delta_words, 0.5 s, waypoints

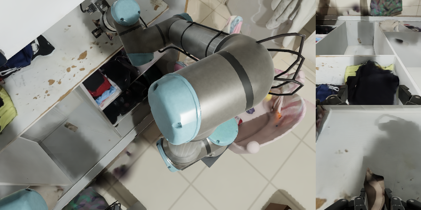R -208 852 584, -40 83 40, 71 0 71, 35. L -471 609 43, -34 89 30, -69 -2 -72, 88. Camera 907, 0 95 30, 100 0 0

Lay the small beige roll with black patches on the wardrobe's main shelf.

R left 13 down 33 away 12 tipaway 0 close 30 L open 1
